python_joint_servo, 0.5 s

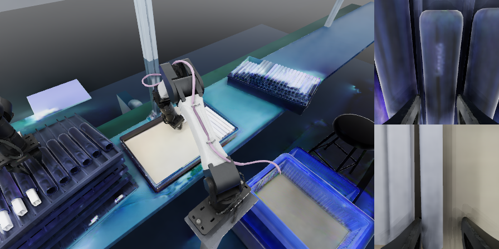R joints -15 152 100 -32 19 73, 439 -408 14, -1 -34 -94, -100 -2 2, 37. L joints -11 133 115 -75 1 -19, 428 146 216, -6 0 -100, 15 -99 -1, 33. Camera -115 1 755, 52 -44 -73, -64 -77 1
right.servo_j([-0.267, 2.661, 1.741, -0.567, 0.332, 1.269])
right.gripper.move(0.037)
left.servo_j([-0.186, 2.319, 2.004, -1.316, 0.015, -0.335])
left.gripper.move(0.033)

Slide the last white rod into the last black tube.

right.servo_j([-0.268, 2.674, 1.755, -0.566, 0.324, 1.269])
right.gripper.move(0.000)
left.servo_j([-0.192, 2.395, 2.031, -1.328, 0.017, -0.339])
left.gripper.move(0.028)
